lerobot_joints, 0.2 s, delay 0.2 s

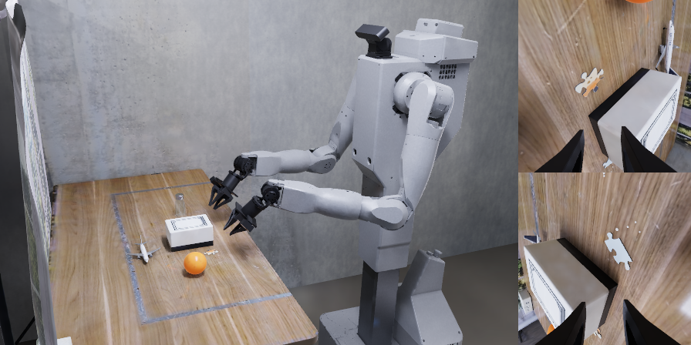R joints -17 -16 18 87 -110 -2 -52, 715 -150 90, 69 22 -69, -66 -21 -72, 30. L joints 18 11 -22 -87 106 -7 -53, 710 88 90, 70 -17 -69, 67 -16 72, 29. Torso joints -170. Base. Camera 1098 1688 914, -28 -90 -34, -95 30 0
{"right_j1.pos": -17.2, "right_j2.pos": -15.7, "right_j3.pos": 17.6, "right_j4.pos": 86.7, "right_j5.pos": -110.4, "right_j6.pos": -1.6, "right_j7.pos": -52.1, "right_grip.pos": 33, "left_j1.pos": 18.0, "left_j2.pos": 11.2, "left_j3.pos": -22.3, "left_j4.pos": -86.7, "left_j5.pos": 106.1, "left_j6.pos": -7.5, "left_j7.pos": -52.6, "left_grip.pos": 33, "t1.pos": -170.0, "forward.pos": 0.0, "left.pos": 0.0, "turn_left.pos": 0.0}

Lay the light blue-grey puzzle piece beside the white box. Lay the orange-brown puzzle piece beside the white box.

{"right_j1.pos": -17.7, "right_j2.pos": -18.2, "right_j3.pos": 18.2, "right_j4.pos": 89.2, "right_j5.pos": -111.7, "right_j6.pos": -0.5, "right_j7.pos": -53.4, "right_grip.pos": 34, "left_j1.pos": 18.4, "left_j2.pos": 13.4, "left_j3.pos": -23.4, "left_j4.pos": -89.1, "left_j5.pos": 108.2, "left_j6.pos": -9.0, "left_j7.pos": -53.9, "left_grip.pos": 34, "t1.pos": -170.0, "forward.pos": -0.2, "left.pos": 0.0, "turn_left.pos": 0.0}
